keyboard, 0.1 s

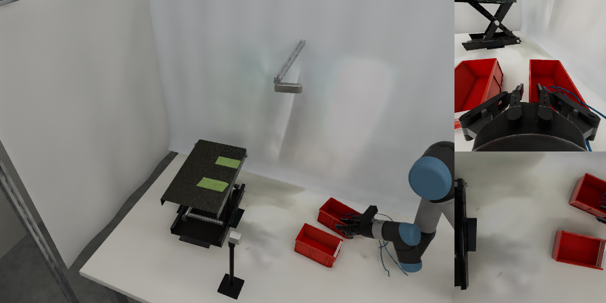R 475 1150 937, -60 53 60, 69 -3 72, 31. Camera 1218, 0 63 78, 100 1 0

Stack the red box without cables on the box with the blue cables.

> d2 r3 s2
